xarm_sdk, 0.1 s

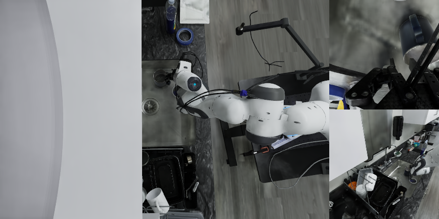R 579 -409 -10, 23 -52 -82, 90 44 -2, 34. Camera 667 31 1205, -1 -18 -98, -99 15 -1
arm.set_servo_cartesian([579.3, -409.1, -9.6, -178.3, 34.6, 117.0])
arm.set_gripper_position(328)

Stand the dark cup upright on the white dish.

arm.set_servo_cartesian([593.8, -406.3, -9.8, -178.3, 34.8, 118.2])
arm.set_gripper_position(336)
